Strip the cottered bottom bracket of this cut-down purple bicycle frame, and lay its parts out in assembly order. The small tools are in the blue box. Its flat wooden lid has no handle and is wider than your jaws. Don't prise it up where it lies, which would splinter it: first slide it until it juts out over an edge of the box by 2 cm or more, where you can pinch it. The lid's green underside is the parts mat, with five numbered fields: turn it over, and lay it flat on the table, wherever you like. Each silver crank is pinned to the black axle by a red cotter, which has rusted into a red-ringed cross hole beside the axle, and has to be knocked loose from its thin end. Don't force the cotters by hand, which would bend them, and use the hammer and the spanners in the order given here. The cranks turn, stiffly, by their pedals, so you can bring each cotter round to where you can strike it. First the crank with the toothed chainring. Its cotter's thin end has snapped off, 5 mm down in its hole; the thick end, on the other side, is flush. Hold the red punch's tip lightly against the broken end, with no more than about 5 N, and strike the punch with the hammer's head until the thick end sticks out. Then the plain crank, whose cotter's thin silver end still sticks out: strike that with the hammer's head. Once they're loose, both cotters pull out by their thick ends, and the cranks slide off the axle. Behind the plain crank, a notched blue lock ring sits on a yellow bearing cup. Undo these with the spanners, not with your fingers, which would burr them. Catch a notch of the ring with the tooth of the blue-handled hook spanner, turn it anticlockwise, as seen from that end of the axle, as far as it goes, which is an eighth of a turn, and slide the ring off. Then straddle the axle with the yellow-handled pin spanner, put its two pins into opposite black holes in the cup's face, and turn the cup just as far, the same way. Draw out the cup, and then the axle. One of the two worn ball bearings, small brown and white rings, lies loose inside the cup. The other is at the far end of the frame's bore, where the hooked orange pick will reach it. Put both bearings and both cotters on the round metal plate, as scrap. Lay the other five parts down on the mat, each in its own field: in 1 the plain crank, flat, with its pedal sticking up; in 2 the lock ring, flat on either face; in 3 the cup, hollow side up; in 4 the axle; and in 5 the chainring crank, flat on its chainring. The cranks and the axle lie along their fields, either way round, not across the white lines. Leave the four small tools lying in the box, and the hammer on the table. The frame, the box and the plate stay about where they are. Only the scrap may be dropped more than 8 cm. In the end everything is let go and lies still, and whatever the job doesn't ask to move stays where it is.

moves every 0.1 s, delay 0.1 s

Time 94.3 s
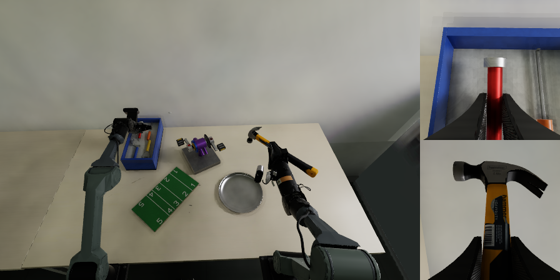C550 R556653375488502599501400502026 L406704443500579561600500500013

L499508497
L499507497
L499506497
L499505497
L499505497
L499504497
L500502498499500500514
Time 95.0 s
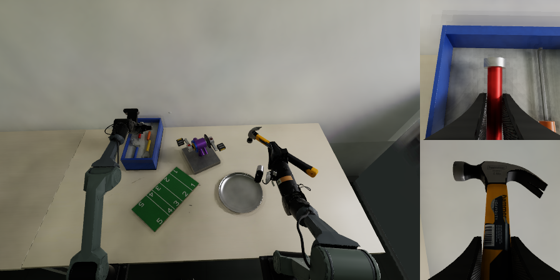C550 R556653375488502599501400502026 L406704443500579561600500501013

L501499500500500500512
L501493503502500500506
L501491503
L501491503
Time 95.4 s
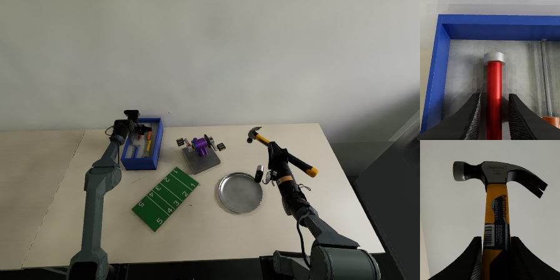C550 R556653375488502599501400502026 L406707442500580560600500501024

L501491503
L501491503
L501491503
L501492503
L501493503
L501493503
L500493502
L500493502
L500494502
L500494502
L500494502
L500495501
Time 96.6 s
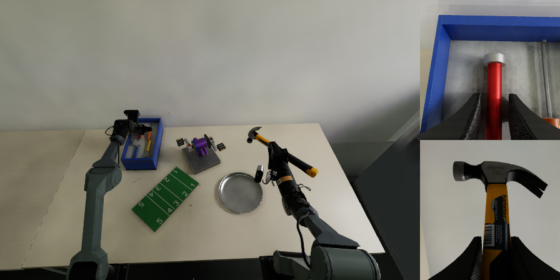C550 R556653375488502599501400502026 L406707442500580560600500501024

L500495501
L500496501
L500496501
L500496501
L500497501
L500497501
L500497501
L500497501
L500497501
L500497501
L500486497500500500525
L501473493499501500525
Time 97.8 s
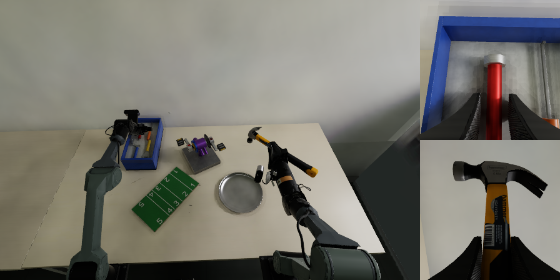C550 R556653375488502599501400502026 L406706442500580560600500501036

L501463487499501500512
L501459483
L513474480500508498500
L524492478501515497500
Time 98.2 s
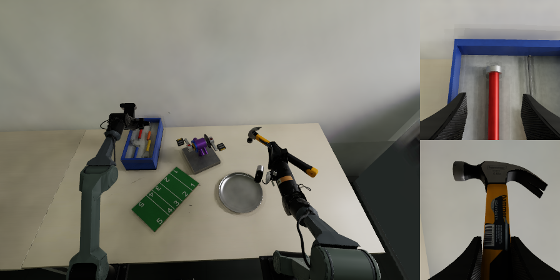C550 R556653375488502599501400502026 L406692440500579561600500500048

L532505478503521496500
L535508479504523496500
L535505480505523496500
L534502480506522495500
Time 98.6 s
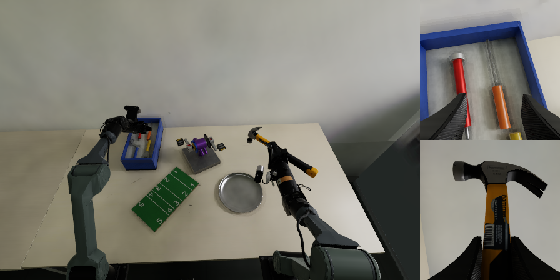C550 R556653375488502599501400502026 L418692431520577561596496473048

L535502480506523495500
L535503479505523495500
L537503478505523495500
L538503476504524495500
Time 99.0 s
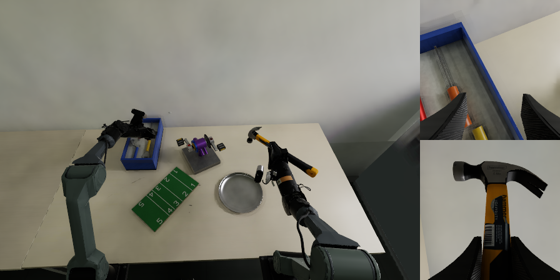C550 R556653375488502599501400502026 L429691426539570559586495449048

L541505474503525495500
L541506473502525495500
L530506479501518495500
L530505480500517495500
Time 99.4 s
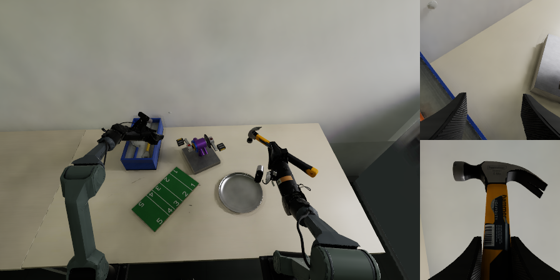C550 R556653375488502599501400502026 L439691420555565552571496430048

L530506480500516495500
L530507479500517495500
L524509483499513496500
L522511484497511497500
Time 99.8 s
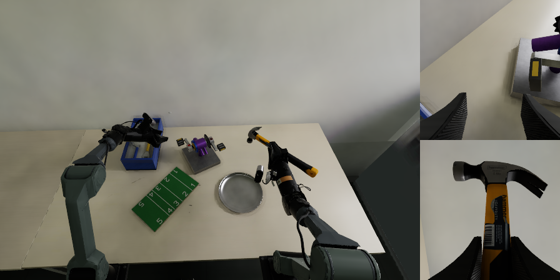C550 R556653375488502599501400502026 L444689417563562547561498421048

L520512485497510497500
L519511486497509497500
L518510487498509497500
L517509488497508496500
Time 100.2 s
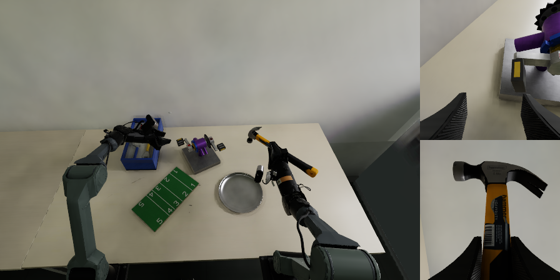C550 R556653375488502599501400502026 L449690414568561542554498416048

L517509488497508496500
L517508488497508496500
L516507489498508497500
L514506491498506497500
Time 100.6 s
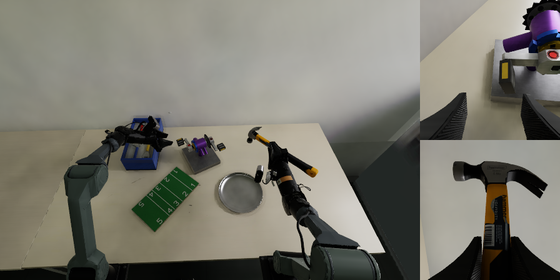C550 R556653375488502599501400502026 L451691412571559538549497413048

L511506493497504497500
L509506494497503497500
L509506494497503497500
L509506494497503498500
L509507494497503498500
